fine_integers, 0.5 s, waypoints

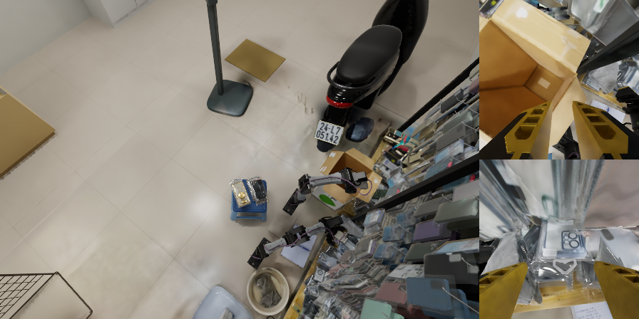R 388 155 108, 83 -2 -56, -10 -99 -10, 94. L 249 429 305, 41 25 -88, 52 -85 1, 28. Camera -58 -395 1801, -25 34 -91, 80 60 0
38816,15505,10782,-27300,2071,-14440,9395,24855,42860,30511,-28122,-7999,-7251,2780

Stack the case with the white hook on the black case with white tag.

42031,14563,9131,-27079,1525,-14526,9440,24867,42863,30522,-28126,-7995,-7258,2828
